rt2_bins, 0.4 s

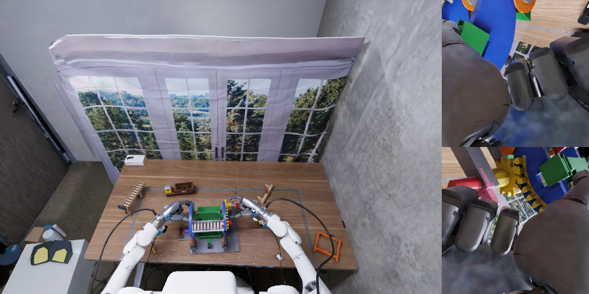R 518 -97 160, -5 80 -60, -100 -5 1, 93, tips -86 -109 226, -88 -221 226, -35 -148 128, -15 -150 123, 1 -156 117. L 511 127 138, 4 -80 -59, 100 5 0, 74, tips -67 129 221, -68 218 221, -27 155 120, -5 155 118, 13 161 109. Camera -129 -55 1312, 70 1 -71, 1 -100 -1

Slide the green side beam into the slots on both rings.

0 128 135 122 128 128 128 0 128 128 128 128 128 128 128 128 128 128 128 128 128 128 128 128 128 128 128 128 128 61 128 128 128 128 128 128 128 128 128 128 128 128 128 128 128
